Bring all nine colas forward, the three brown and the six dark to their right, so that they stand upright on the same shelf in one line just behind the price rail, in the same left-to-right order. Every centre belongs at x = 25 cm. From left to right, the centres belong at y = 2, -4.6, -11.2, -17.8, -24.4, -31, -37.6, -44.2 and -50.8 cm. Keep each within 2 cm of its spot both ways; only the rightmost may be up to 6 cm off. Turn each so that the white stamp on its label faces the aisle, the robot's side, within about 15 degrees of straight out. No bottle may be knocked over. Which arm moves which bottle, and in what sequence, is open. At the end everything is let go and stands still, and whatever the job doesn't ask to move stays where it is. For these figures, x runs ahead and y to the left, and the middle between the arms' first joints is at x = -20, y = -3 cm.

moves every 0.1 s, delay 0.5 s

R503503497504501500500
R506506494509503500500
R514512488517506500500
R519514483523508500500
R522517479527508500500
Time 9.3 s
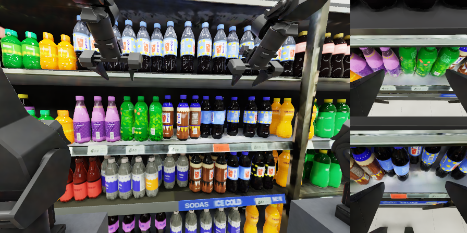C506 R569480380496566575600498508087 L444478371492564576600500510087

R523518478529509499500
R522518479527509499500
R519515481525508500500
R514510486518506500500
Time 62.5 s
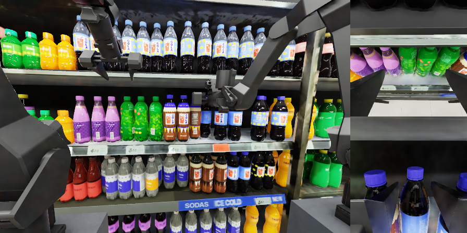C506 R541493410501493600600500499045 L444478371492564576600500510086

R501499512
R500498524500501500500
R500499527500503500500
R498500523
R499500513500502501473
R500499506500501501473
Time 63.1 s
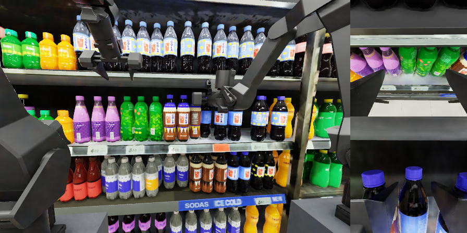C506 R541493410501493600600500499045 L444478371492564576600500510086

R500500501500500500485
R500500501500500500493
R500500500500500500493
R500500500500500500493
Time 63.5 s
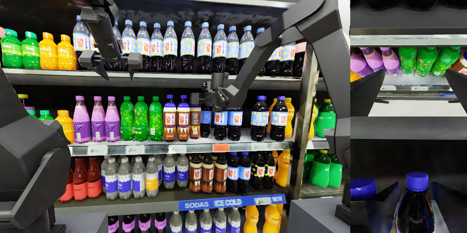C506 R541493419504493600600500496039 L444478371492564576600500510086

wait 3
R500496500501500500490
R500491500502500500490
R502493495502496500490
R504495490502492499490
R503497483501487499490
R501497479501483499490
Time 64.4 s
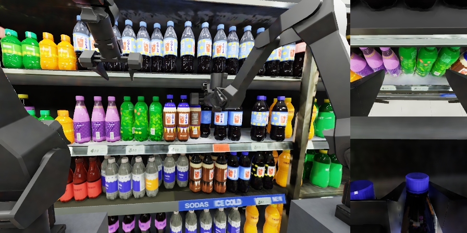C506 R541493420504493600600501496026 L444478371492564576600500510086

R499497477501481500490
R497496477502481500490
R498497480502480499490
R498497482501479499490
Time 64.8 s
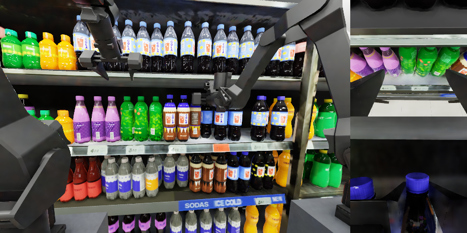C506 R542493418497493600600500503026 L444478371492564576600500510086

R501496488501482499490
R502496492502486500490
R502500496501493499490
R501504499500497499490
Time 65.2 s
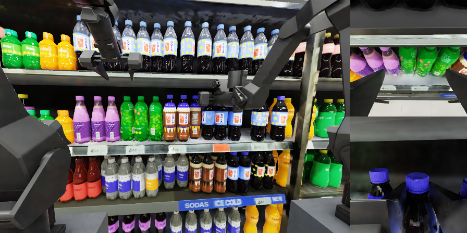C506 R541493409472493596596500529025 L444478371492564576600500510086

R500503500
hold
hold
hold
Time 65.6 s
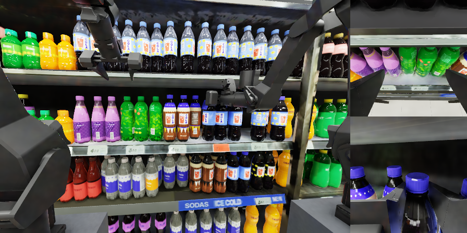C506 R541493405451493587587501550025 L444478371492564576600500510086

R500500501500501500517
R500500501500501500517
R501499501500506500513
R500499501500511501500
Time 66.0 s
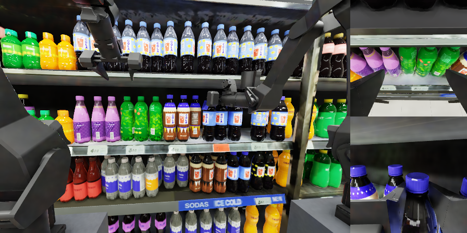C506 R541493404449493586586501551025 L444478371492564576600500510086

R501500502499519502500
R502501502499524502500
R502500501499522501500
R502501500499517501500
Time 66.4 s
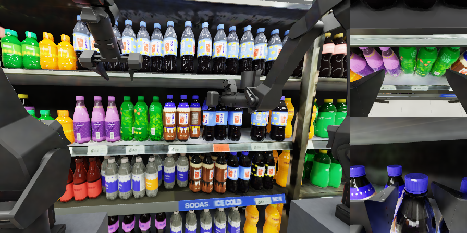C506 R541493404451493587587500550043 L444478371492564576600500510086

R501501500500509501477
R501500500500504500477
R500500501500495499489
R499501500500489499492
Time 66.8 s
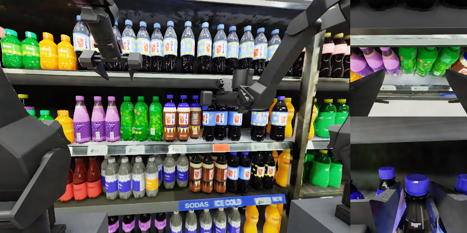C506 R542493405475493596597501526041 L444478371492564576600500510086

R498501499500480499492
R498501499500474498492
R498501499500477498490
R497501499500483499490
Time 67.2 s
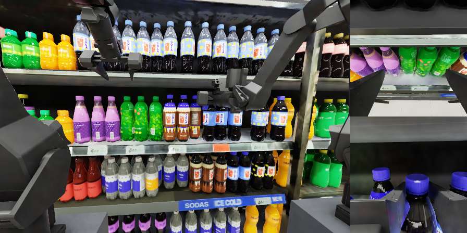C506 R542493405485493599599501515026 L444478371492564576600500510086

R498500500500492500516
R500501500500496500517
R500501500500505500513
R501501501500512501500
